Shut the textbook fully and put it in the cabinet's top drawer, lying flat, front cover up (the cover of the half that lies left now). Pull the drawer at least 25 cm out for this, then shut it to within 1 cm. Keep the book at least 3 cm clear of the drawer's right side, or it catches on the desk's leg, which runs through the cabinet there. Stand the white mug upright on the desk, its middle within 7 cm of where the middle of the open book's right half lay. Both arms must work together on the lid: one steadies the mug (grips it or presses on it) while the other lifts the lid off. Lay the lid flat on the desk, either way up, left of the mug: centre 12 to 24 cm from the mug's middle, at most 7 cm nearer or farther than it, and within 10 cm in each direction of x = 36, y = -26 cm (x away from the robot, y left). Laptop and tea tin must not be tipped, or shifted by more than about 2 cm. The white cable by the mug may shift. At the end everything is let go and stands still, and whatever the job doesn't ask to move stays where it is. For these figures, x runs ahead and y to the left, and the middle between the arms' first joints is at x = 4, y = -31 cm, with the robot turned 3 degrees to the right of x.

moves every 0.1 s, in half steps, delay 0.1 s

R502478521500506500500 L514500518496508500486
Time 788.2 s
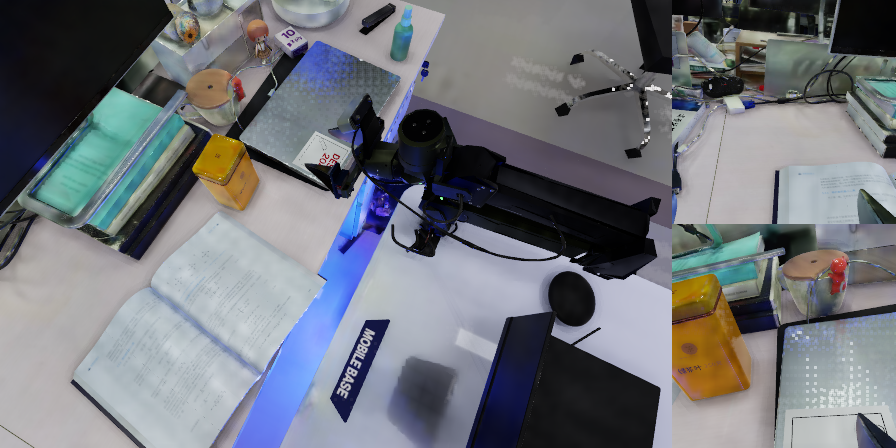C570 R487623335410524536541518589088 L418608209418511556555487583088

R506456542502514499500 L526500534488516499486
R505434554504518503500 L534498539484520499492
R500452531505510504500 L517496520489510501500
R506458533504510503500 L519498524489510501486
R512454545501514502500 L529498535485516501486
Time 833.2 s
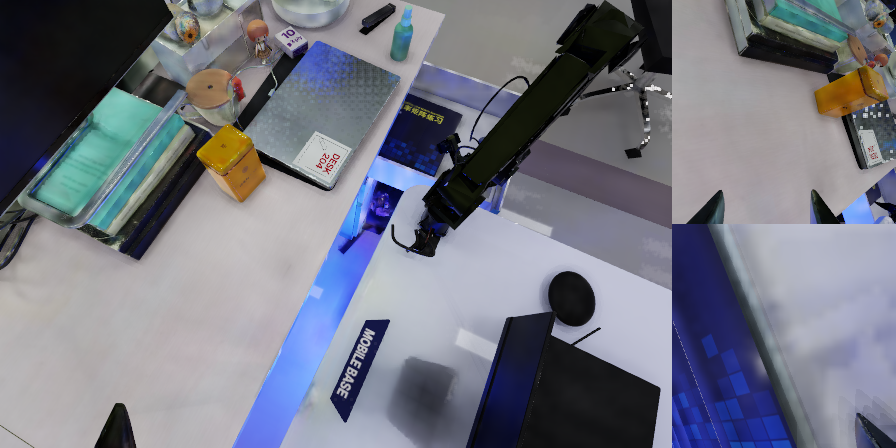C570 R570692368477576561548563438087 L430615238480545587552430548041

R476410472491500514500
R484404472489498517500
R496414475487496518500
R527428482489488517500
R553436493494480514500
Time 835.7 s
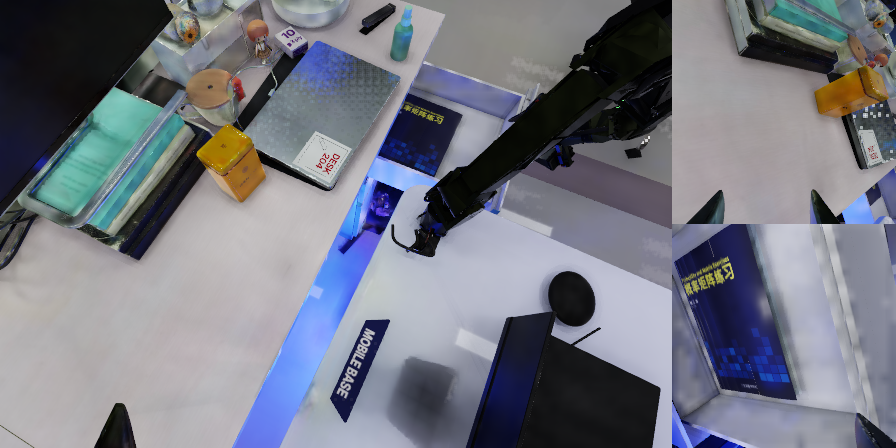C570 R600659365457579544557561445087 L430615238480545587552430548041

R492492502503502505500
R492492502501502506500
R492492502501502506500
R492492502503502505500
R492492502503502505500
R492492502503502505500
R492492502503502505500
R492492502503502505500
R492492502503502505500
R495492503503502505500
R496494502
R499496503
R499498503
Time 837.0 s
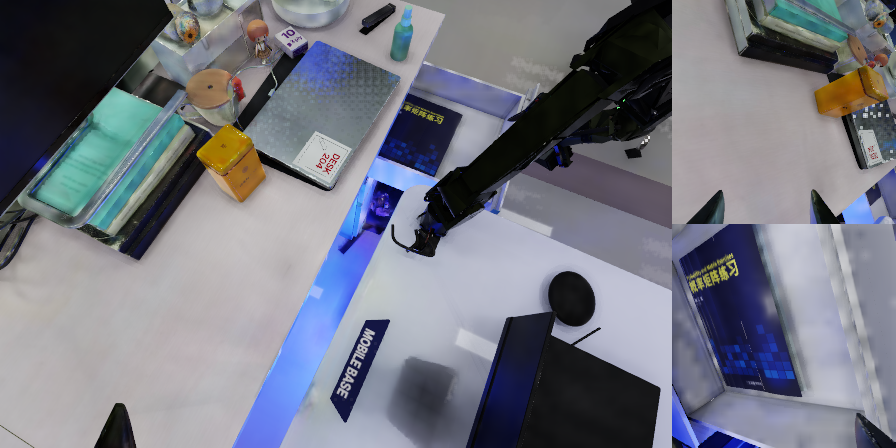C570 R599658364455578544555563445087 L430615238480545587552430548041

R499498503
R499496503
R499496503
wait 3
R526512493
R551526485
R564538476
R540526482
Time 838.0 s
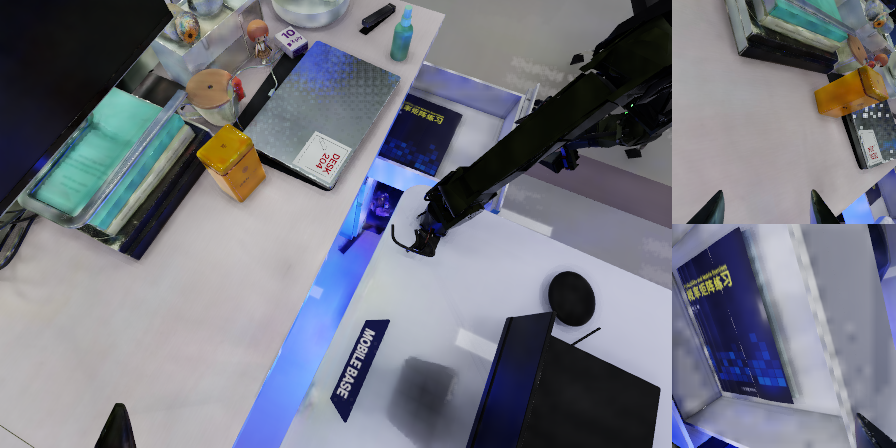C570 R606661363456577546554564445087 L430615238480545587552430548041

R540526482
R550530479
R561540471
R538528478
R526540485
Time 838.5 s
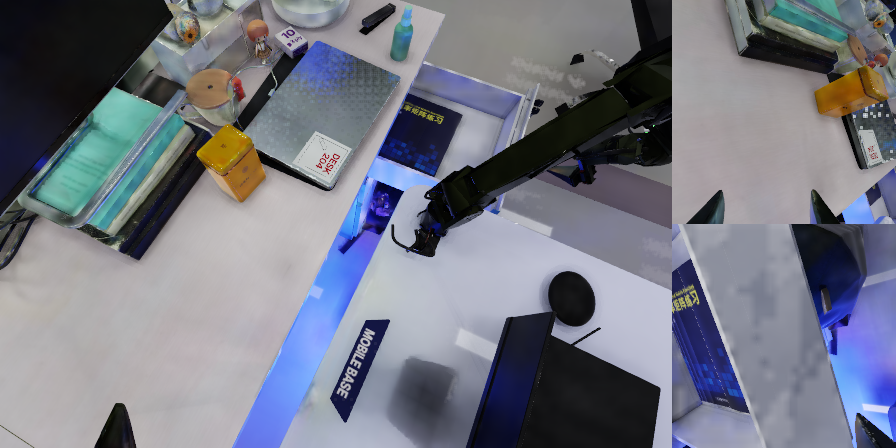C570 R618668359456577546554564445087 L430615238480545587552430548041

R525556487
R520552487
R510556493
R501566497
R496562500
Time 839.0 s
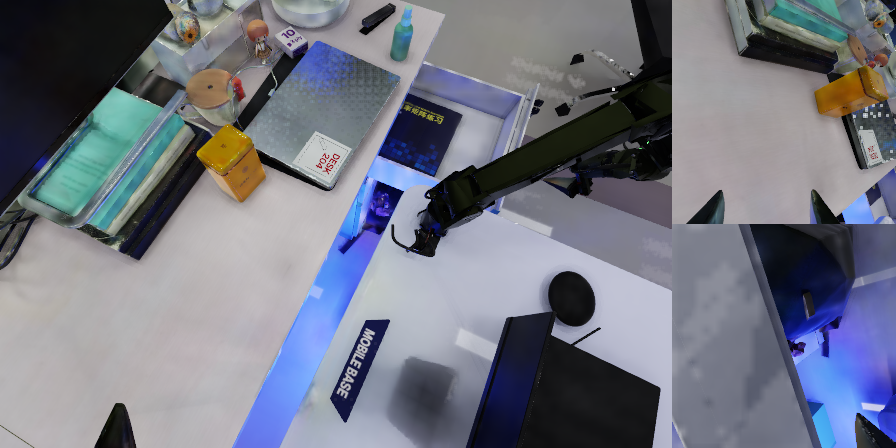C570 R622679357455577546554564445087 L430615238480545587552430548041

R482546509500496500500
R472536519501496502500
R455526530505494504500
R449514535505494506500
R444506540507496505500
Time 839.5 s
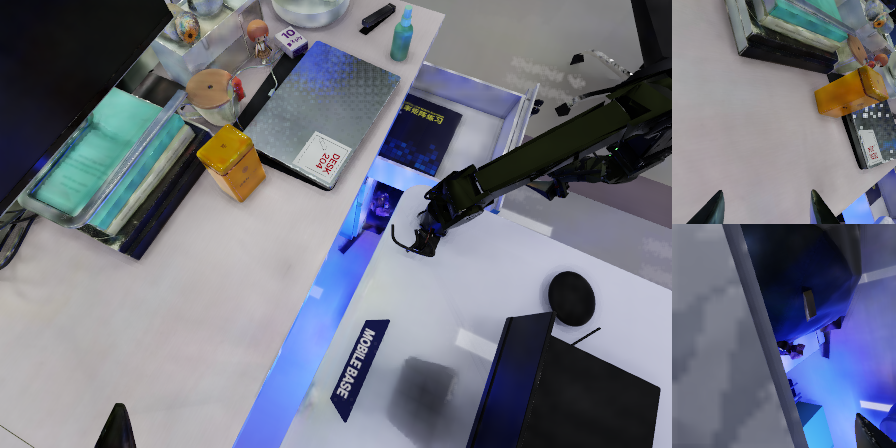C570 R616688360453576545555565448087 L430615238480545587552430548041

R422500549509496513500
R418498551509494518500
R416496552512496519500 L499500521501510506504
R421494552513498516500 L500502540499518512500
R429494550511498512500 L501498549499522516500
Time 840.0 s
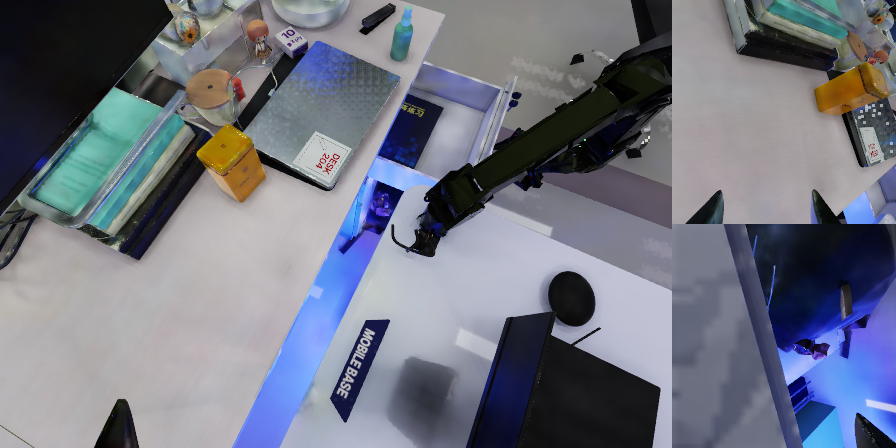C570 R602690369447572545554570453086 L430616240483546587554431547042

R433494553511498512500 L496490549499524521506
R431494554512498514500 L494492550500524522506
R430494552512498514500 L496494549500524522500
R427494551514498513500 L500494552501524520506
R426492554514498513500 L500492552501524520506
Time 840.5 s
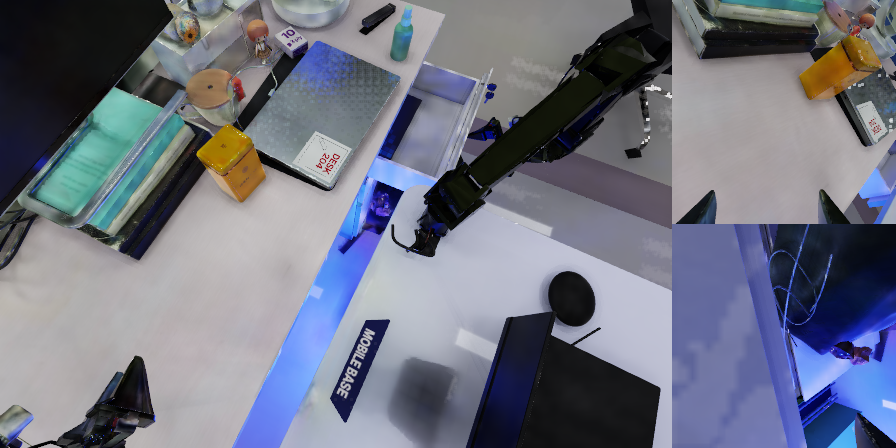C570 R587690378441566547550575458087 L430617252494546589571439536050

R430492552512498514500 L501492551501524520500
R430492552512496514500 L501494551501526520506
R430494552514496513500 L501494551501526520506
R431494549514498513500 L502496548501526520500
R429494550512498514500 L503496550501526520506
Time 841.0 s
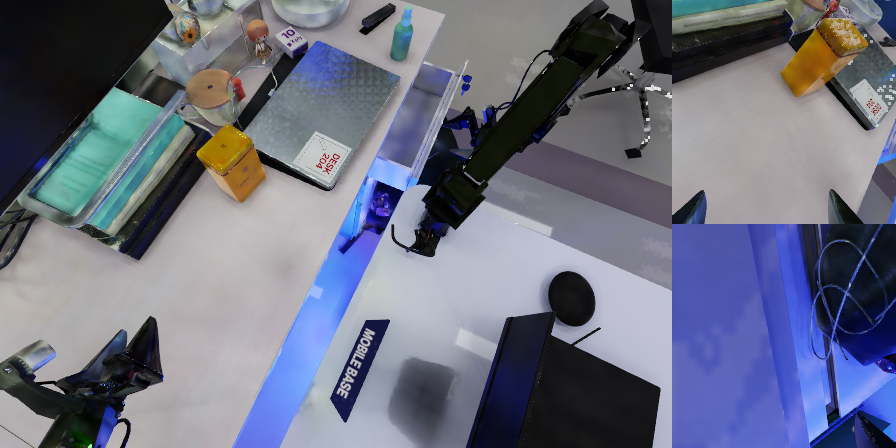C570 R571691388435559548547581464087 L430617265506547588584450522059

R429494550512496514500 L503496550500526518505
R431494549512496514500 L502498548500524518500
R432494542509498513500 L507504557498528519506
R436494537507498510500 L508510568499534521506
R459496525505500506500 L509506545500524513500
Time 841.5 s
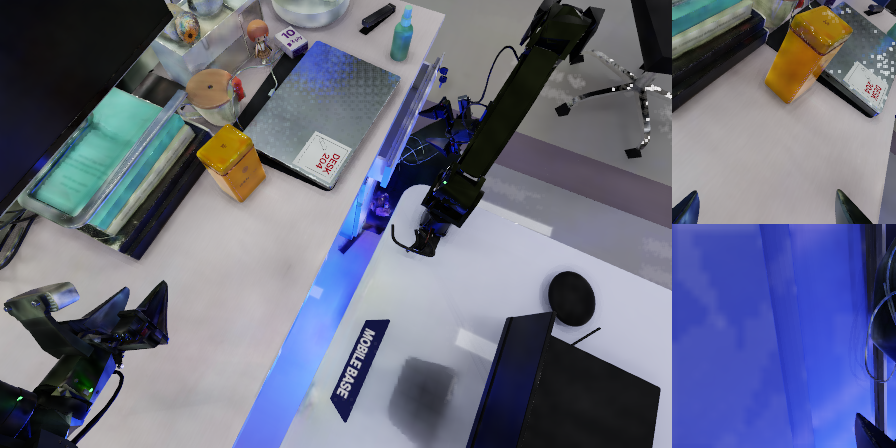C570 R556691397430552549542585469087 L431617278517549586593463503067

R464494523505500504500 L510510542500522513505
R464498521 L510512558502528517505
R471500517 L510512546502524513500
R473500518 L511514544502522513500
R476500515 L511516557503526514500
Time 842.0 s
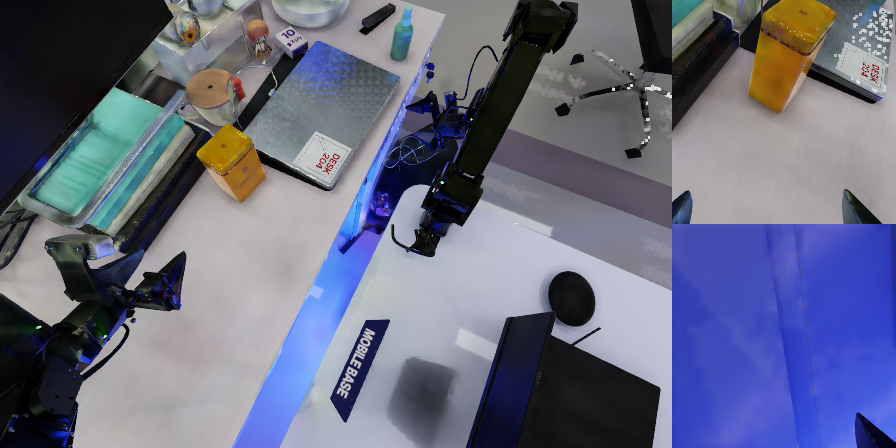C570 R548690401429550549539587470087 L432621291527551582595473486072

R483500511 L512516550504524512500
R481500512 L516520548501524511508
R480500513 L514518558505526513508
R481500512 L514518549504522512500
R489500510 L516520548501524511500
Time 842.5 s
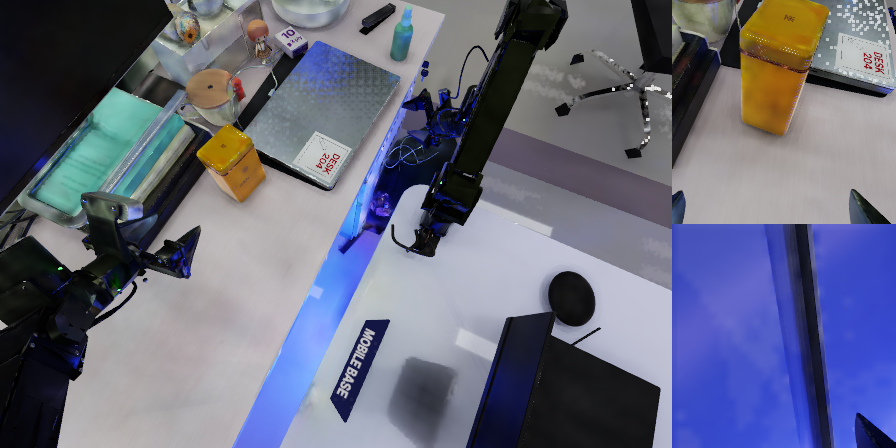C570 R545690403429550550539587469087 L434626305535553577593484468079

R488500508 L514520558502528513500
R488500506506496499500 L515518546503524510500
R504490498506496499500 L518520540502522508507
R517482489504496500500 L513514543503522510507
R525478483 L513514543503522510505
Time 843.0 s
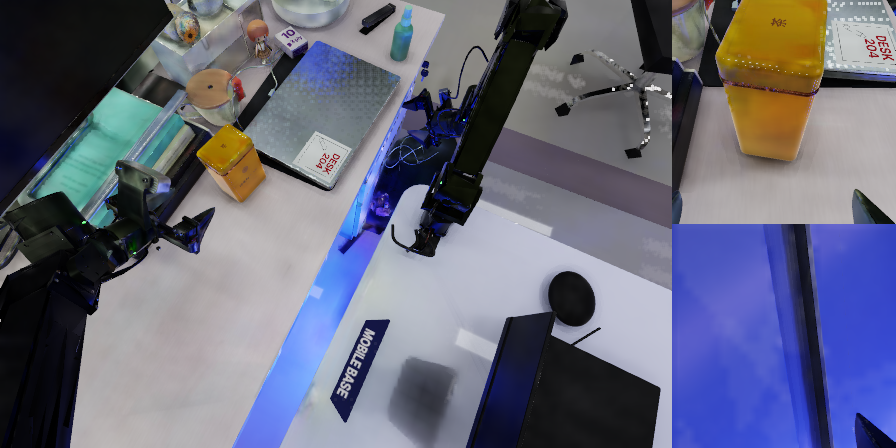C570 R545690402429550550539587469087 L437631318543556571587494452084

R523484488 L514512527501516506500
R519486488 L512504510498510501500
R517486489 L507498501
R518486491 L505496497
R514490493 L505496497
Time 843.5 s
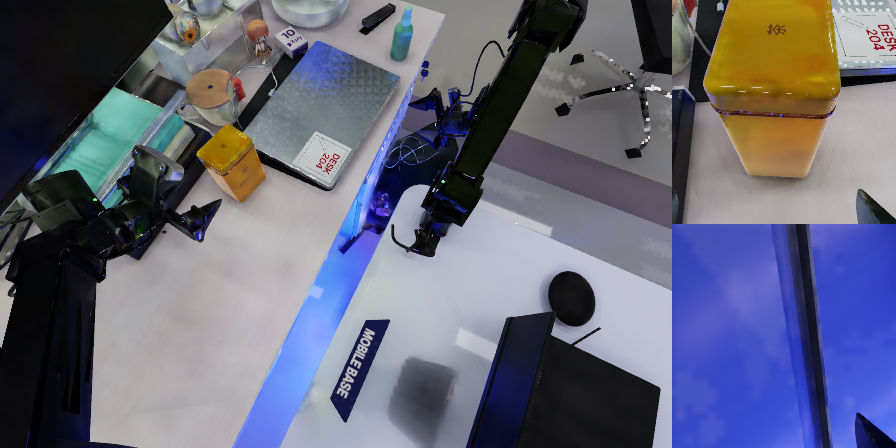C570 R550686399429549550539587469087 L438633323546558567583498445086

R512490492 L505494497
R512490492 L504496498
R512490494 L504496498
R511490495 L504496498
R505494497 L502496499
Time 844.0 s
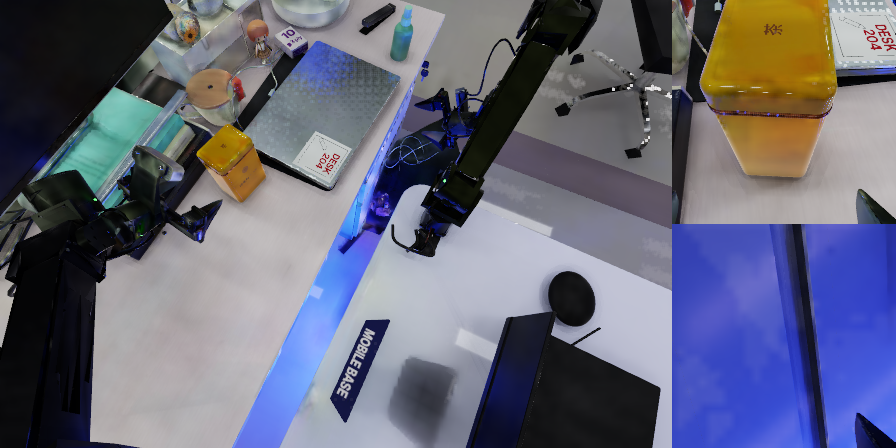C570 R553684397429549550539587469087 L438633323547558567583497444086

R503496501 L502496499
L504496498
L504498498
hold
L504498498
L502498499
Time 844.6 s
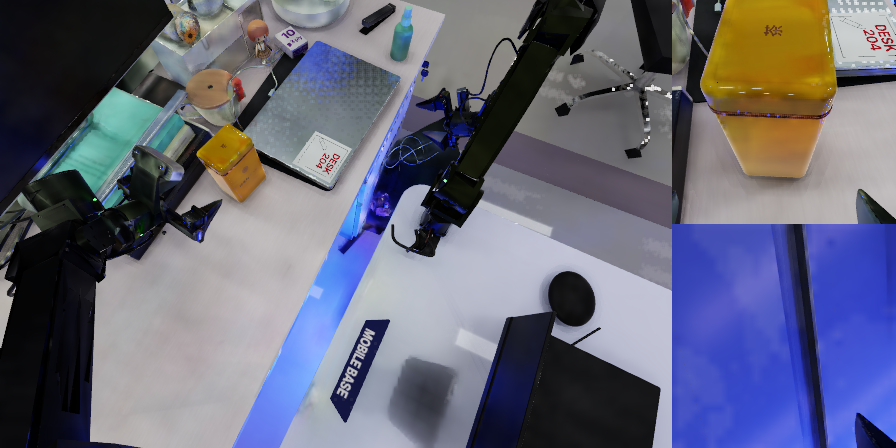C570 R554684397428549550539587470087 L438633323547557567583497444086

L502498499
L502496499
L502496499
L504496498
L504498498
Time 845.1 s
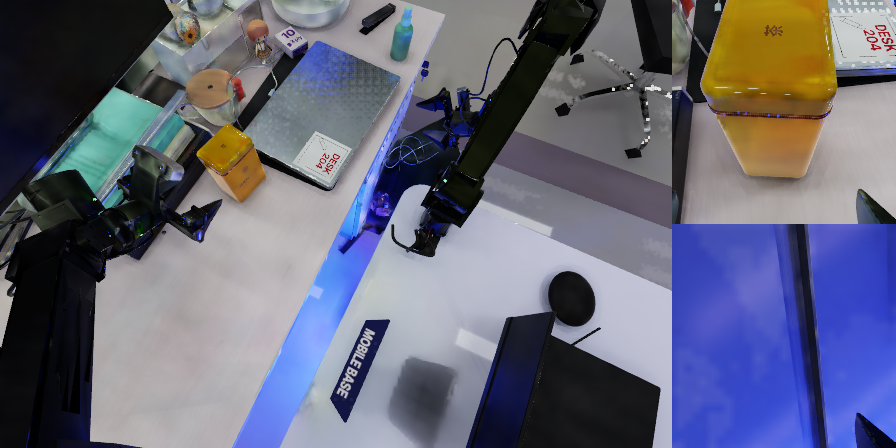C570 R554683397428549550539587471087 L438633323547558567583497444086

hold
L502496499
L502496499
L502496499
L504496498
L504498498
hold
L502496499
L502496499
L504498498
L504498498
L504498498
L502496499
R498470492504498495500 L510504511
R497442486508498494500 L517512520
R498428483510496493500 L521516528
R498456487504498495500 L515510520502502499500
R496456484503498496500 L508508520
R494444480504496495500 L510512524
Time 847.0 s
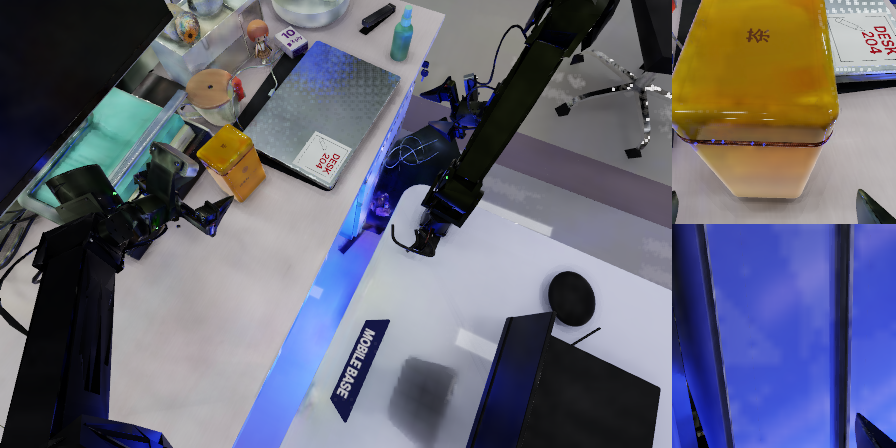C570 R554671395430548552544587478087 L442637327549557566582497443086

R496430479506496495500 L515516528
R496456484 L513510520
R494456483503498496500 L509506518501500502500
R493444481504498495500 L507506519
R494430480507496492500 L508512520
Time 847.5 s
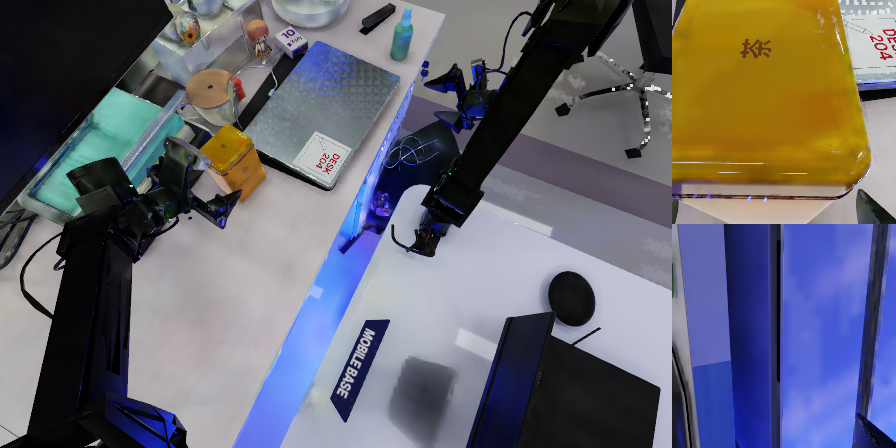C570 R553656392431548554548586484087 L445640331549556566581497442086

R494460485 L509508513
R486462482504496495500 L507506514
R480450479508494494500 L506506517
R479442481512492492500 L507510519
R468448481513488491500 L505506511498498501465
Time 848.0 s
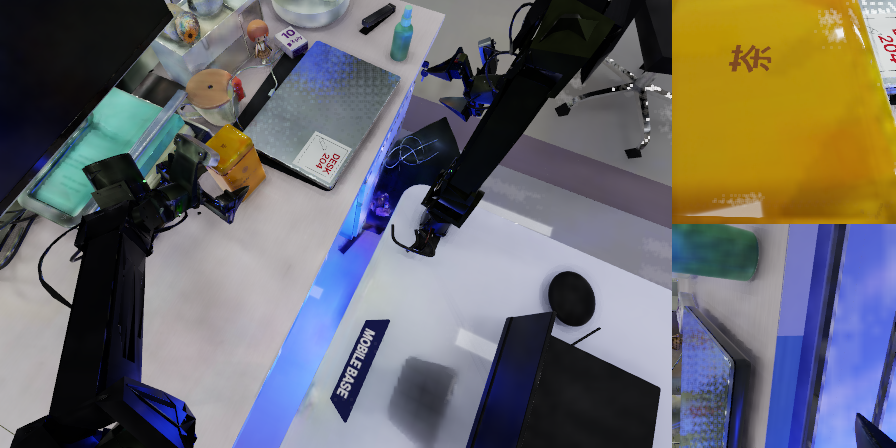C570 R551642388432548555554584493087 L448643335549557566581497442086

R455450478516486487500 L500498504500498500465
R460458483515488490500 L496496502500498500478
R458462483515488490500 L496496502500498500492
R451462483516484487500 L496496502500498500492
R457466486514486488500 L496496502500498500492
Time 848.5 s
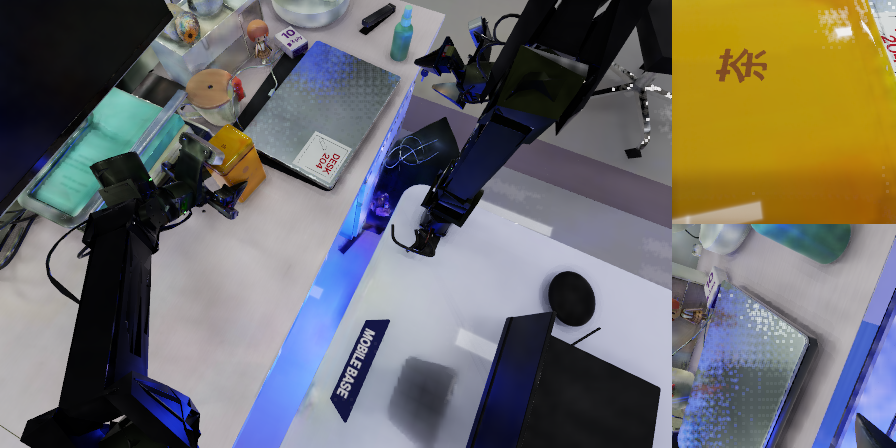C570 R541630384431546555561578512087 L448643336549557566581497442060

R459468485516488487500 L495496496500490500490
R452464482517488485500 L493494490500482500490
R460466487516490487500 L493494490498480501490
R459470490516488487500 L493494490498478501490
R452470489519486484500 L492496488500474500490
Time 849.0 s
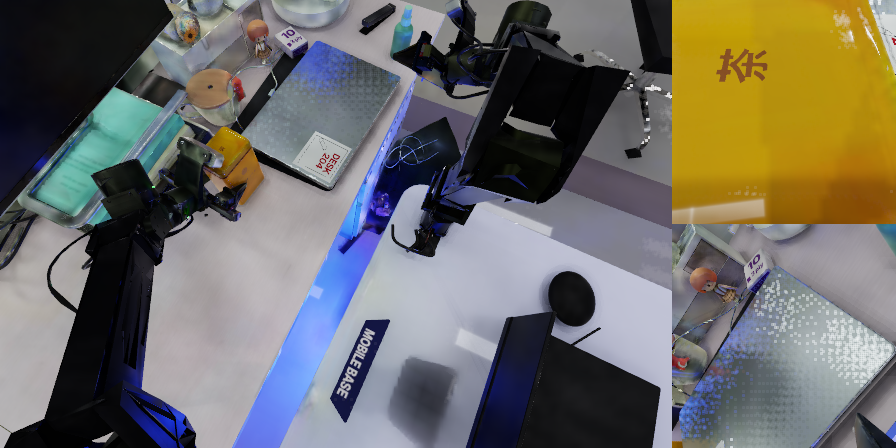C570 R529620380428544554566568532087 L447643334543557570586497449060

R462474492516488487500 L491496491500478500490
R460480496516486487500 L491496491500476500490
R446482496517482485500 L491498487500472500490
R435484500523476484495 L493496490500480500528
R435490504521476485495 L495496498500490500528
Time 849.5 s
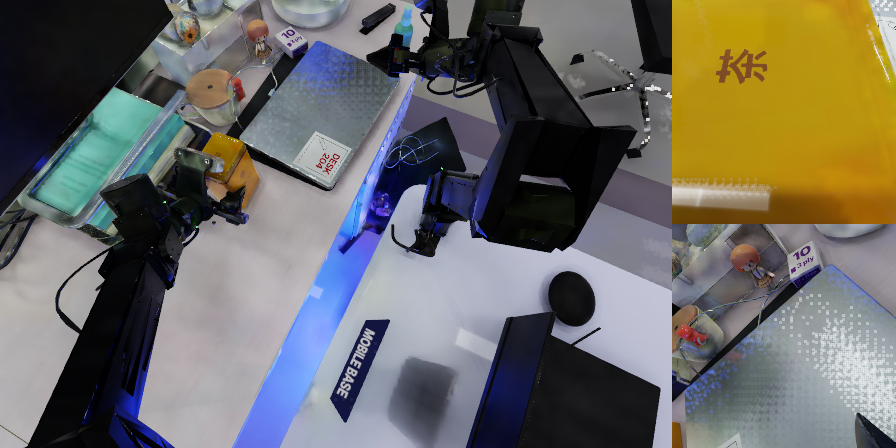C570 R515614376424544548565554554086 L445644331530557576594497465064

R434502507521472485492 L496494500501496502519
R434510511520470487494 L497492499
R431512515522470486492 L491476478
R430512516523468488495 L482460455
R429512519523468488492 L480446443
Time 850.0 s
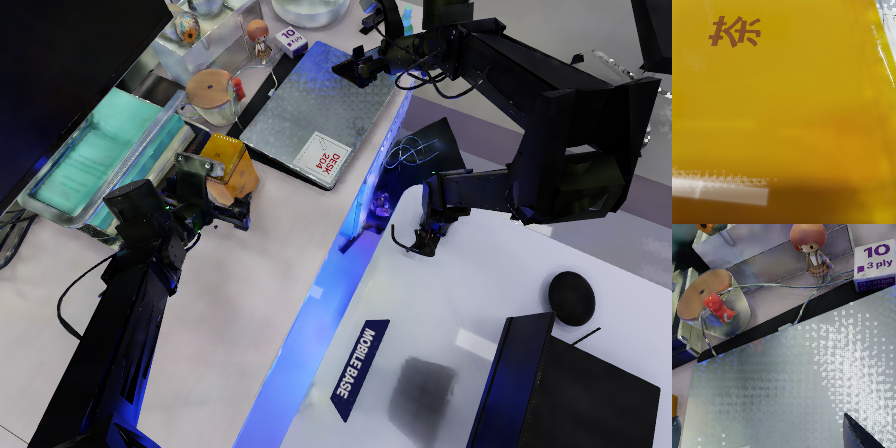C570 R498616375417545532551539577074 L445643328528558576595496468086

R428514517523468488494 L477450438502498499500
R434514516523470488492 L489456436502492495496
R438514516521472489495 L499460433500484491500
R455510514518480491500 L504464451502486490500
R455510512518480491494 L498462452502480490493
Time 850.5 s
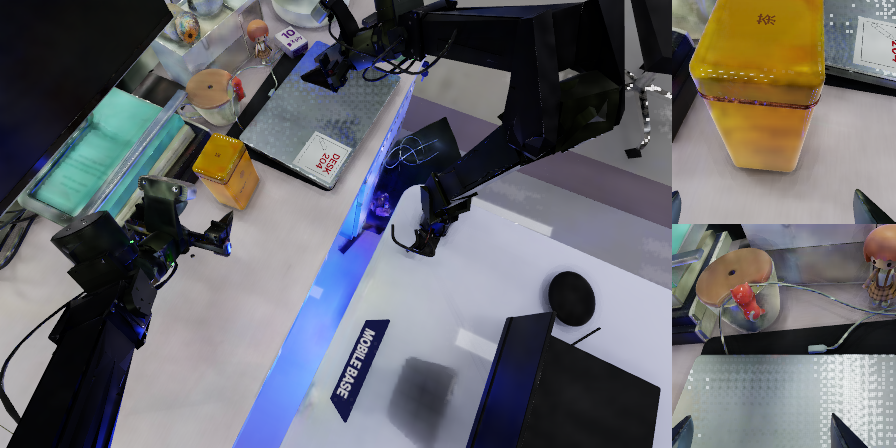C570 R482620376414549515530524592063 L441633313525557578596493474083

R448510513518476491494 L498464443501476488493
R452512511514478493500 L495464446502476490495
R455514509513480491495 L495464451503478489492
R457514509513480491495 L495468451501478488493
R462514508512482492500 L497472454502480490500
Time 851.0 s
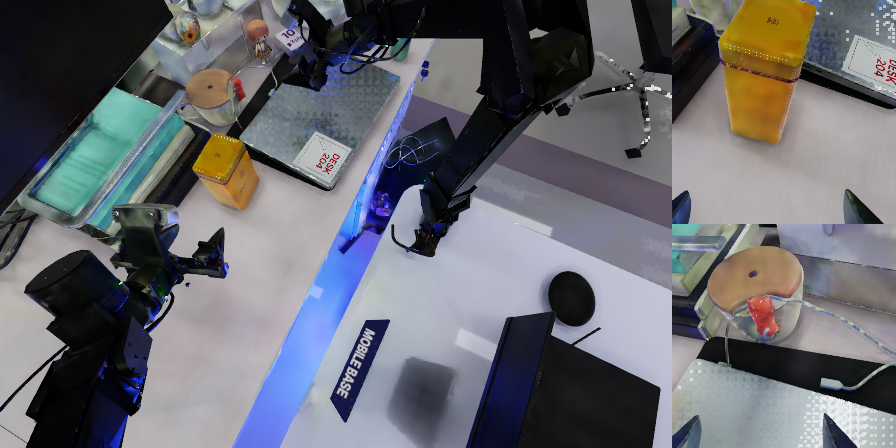C570 R470622377414552503512513598055 L442625300517555582598484490072

R472512507510488493500 L495478464501484493500
R474510507508490494495 L497490481500490496500
R474510507508490494495 L496496493
R477510507506490495500 L498502496
R481510507506492495500
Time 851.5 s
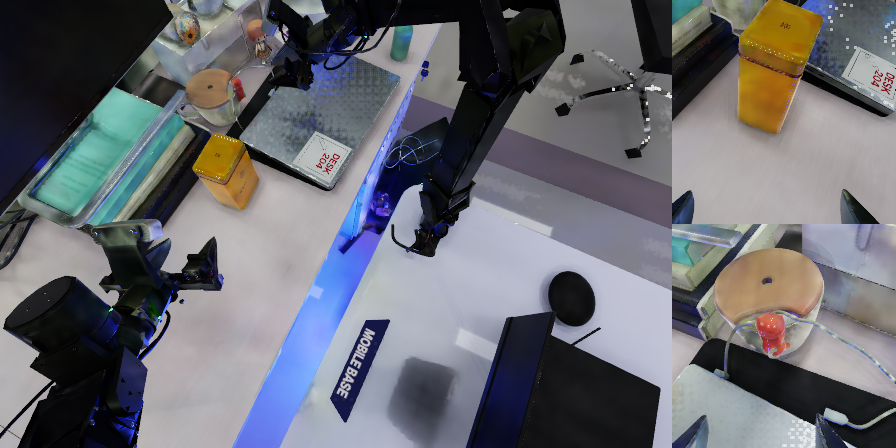C570 R463624377416555496500507600049 L441621295513554583598480498071

R483508506506494495500
R483508506504494495500
R483508506504494495500
R485508506504494495500
R491506505
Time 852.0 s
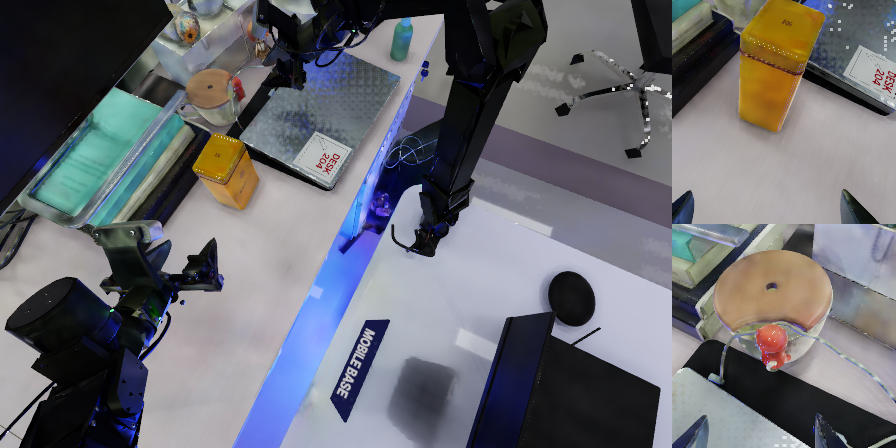C570 R459625377418556492493503600049 L441622294513554583598480498071

R496506505
R498504505
R498504505
R498504505
R498504505
R498504505
R498504505
R498504505
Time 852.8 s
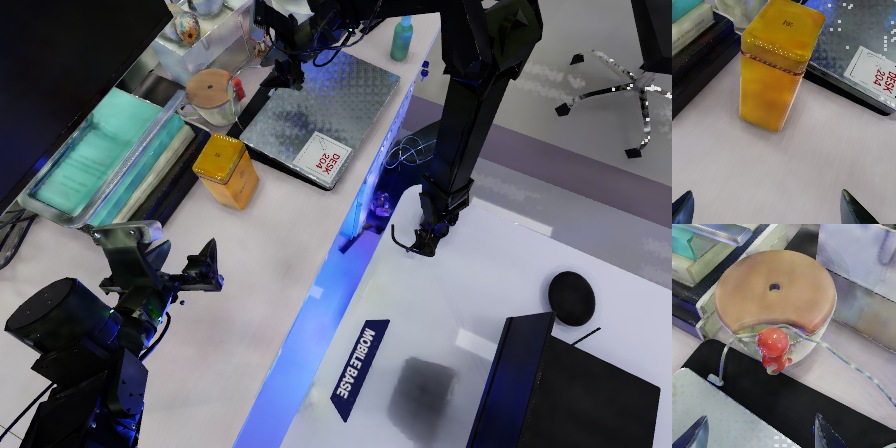C570 R459626377418557492491502600049 L441622294512554583598480499071

hold
hold
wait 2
R479516499 L507500483499488489500
R462532497 L511498465498476479500
R452540498 L512496458499470471500
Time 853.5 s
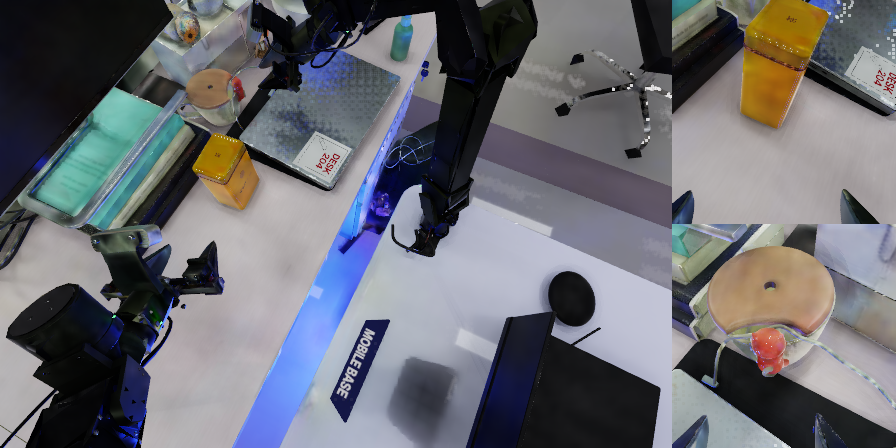C570 R456628377419558492491502600049 L441622291510554583597476504071

R454540501 L515494459501468470500
R461532502 L517498458500468469500
R468522503 L515496459501470470500
R479506504 L508498476499480480500
R484504504 L505500479500482482500
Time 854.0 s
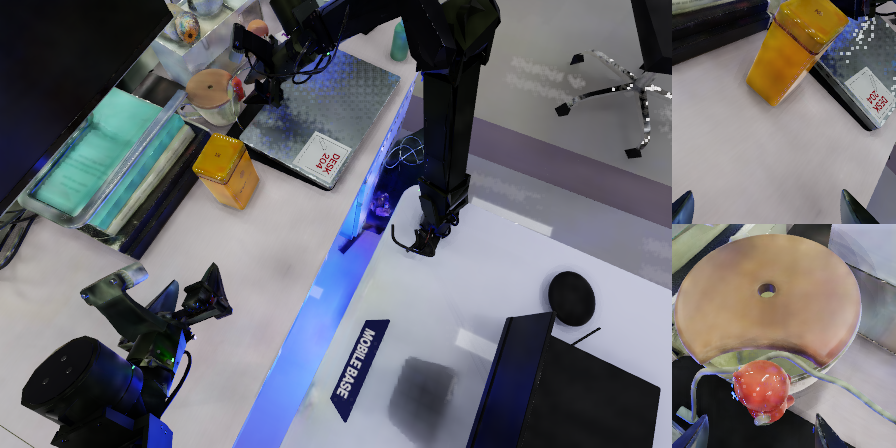C570 R447637376419558491491502600049 L444621281501553585586456526071

R484506504 L508504476497480481500
R483508502 L510502477498482483500
R487506502 L508504485498488487500
R495500503501500502460 L506508486498488487500
R497498504501500502460 L508508485498488487500
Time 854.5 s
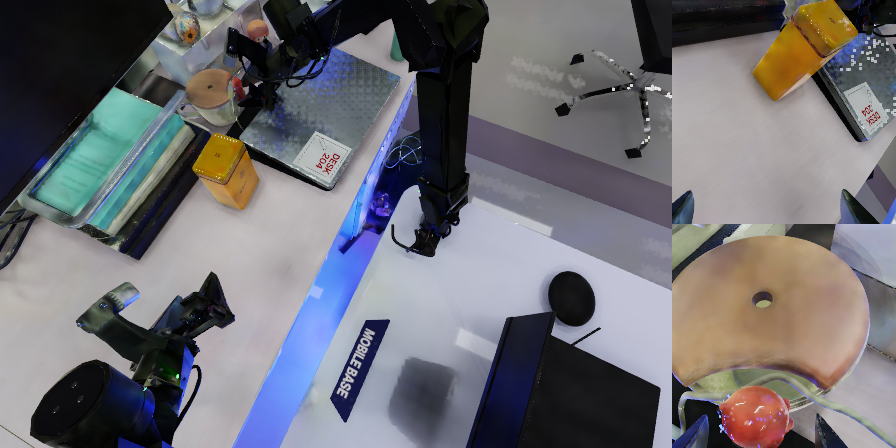C570 R444639376419558492491502600041 L446620276497553585577447536071

R498498501501500502466 L508506485498488487500
R498498501501500502480 L506506486498488487500
R498498501501500502480 L508506485497488486500
R498498501501500502480 L506506490497492490500
L504508495497496495500
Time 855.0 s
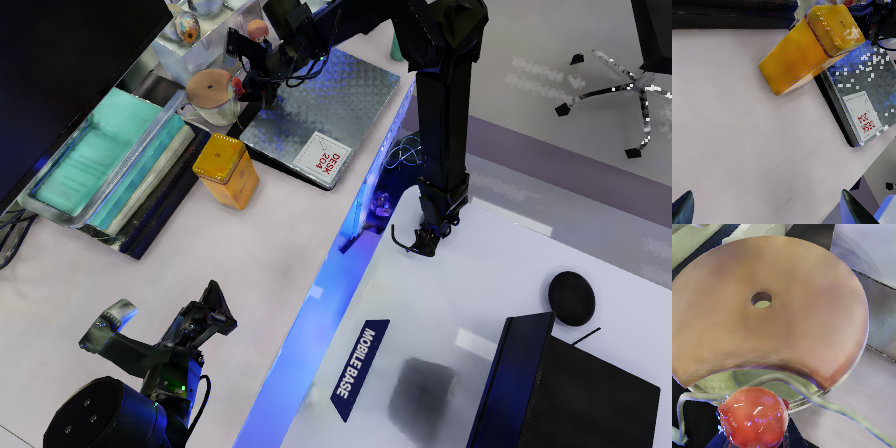C570 R444639376419558492491502600021 L448620272494553585568440542071

L501508497
L502506499
L500504500
L500506500
L502506499
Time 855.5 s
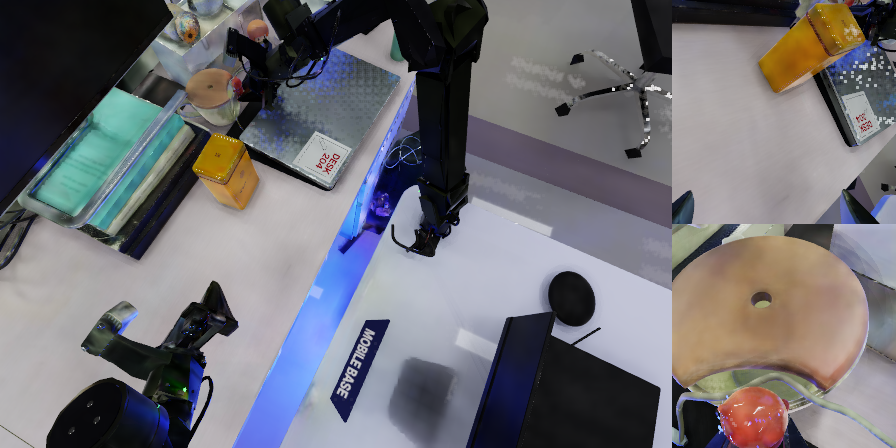C570 R444639376419558492491502600021 L448621272494553585567439543071

L500504500
L500504500
L502506499
L500506500
L500504500
L500504500
L500506500
L499504498
L499504498
L502506499
L502506499
L500506500
L500506500
L500504500
L500504500
L499506498
L499506498
L500506500
L502506499
R506484499501502506490 L507506487499488489500
R513468500501502511490 L515506477500476478500
R528454497502508513490 L519506475501470470493
R535444493503510514490 L519510475500468469493
R545436491503512514490 L518514477501468468489
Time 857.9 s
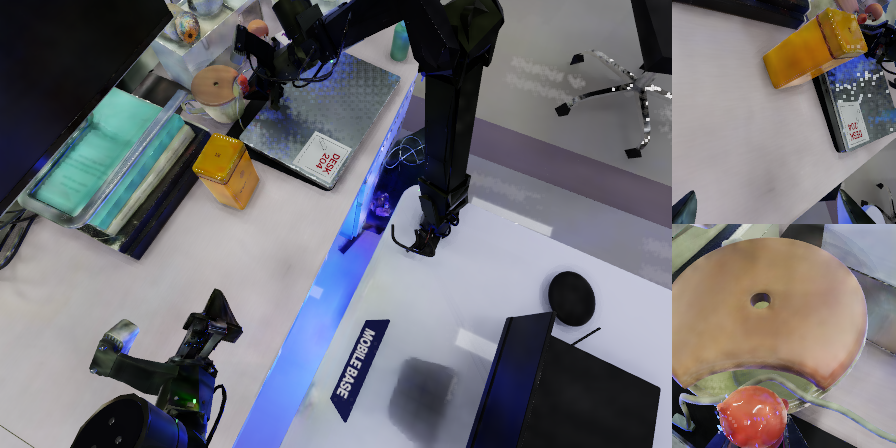C570 R449636376417556496496502600021 L452621268489552585552431549066

R550436492502514513490 L519514479501468468492
R554438486501508511490 L518512486502470470488
R553440480503502510490 L515512490504470473492
R543452478500498509490 L512512492502476479500
R545460470499492507490 L510510493503476480492
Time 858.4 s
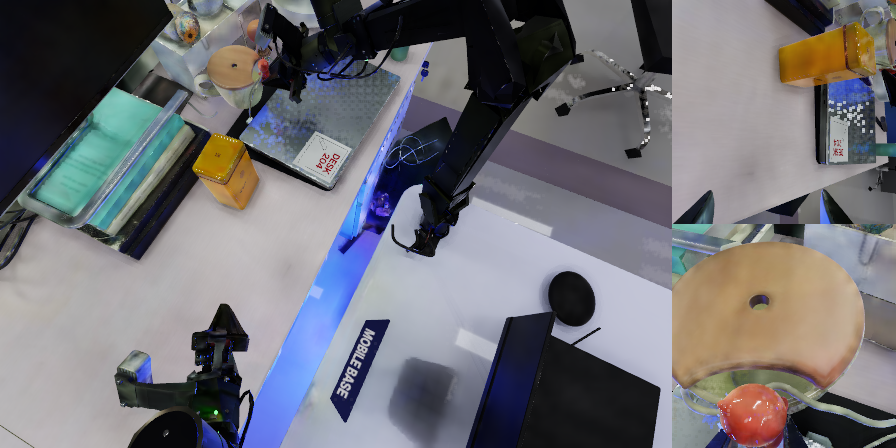C570 R461624374414550505506500600020 L457623265482553583523420556051

R552462466499490507490 L512508494503476480492
R550464465499488507490 L511510495502478481500
R542472467499486507490 L509510495502480483493
R537482467498486505490 L506510495502482486493
R531486468498488505490 L506510495501486488500
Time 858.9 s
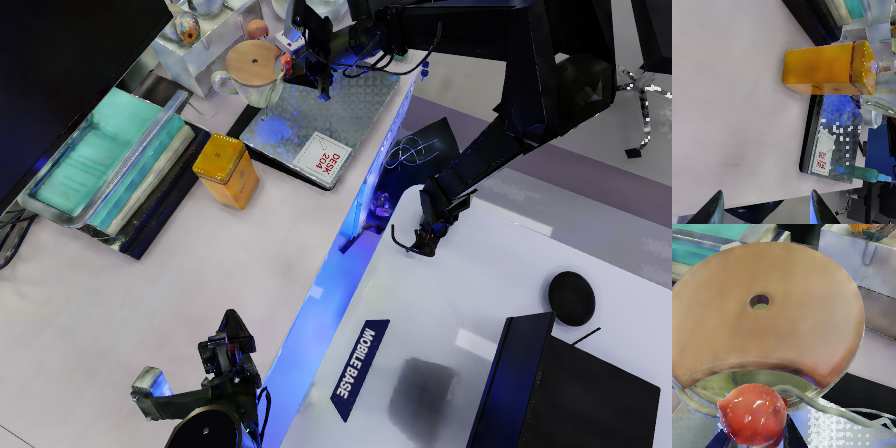C570 R473618369412548502502500600020 L460623264477552582503416554040

R526486471498488505490 L504510495500488491500
R519484475498490505490 L503510496498490492500
R515484477498490505490 L501508497497492495500
R511486478498490505490 L500510496498492496500
R504488482496492506490 L504508495500488491492
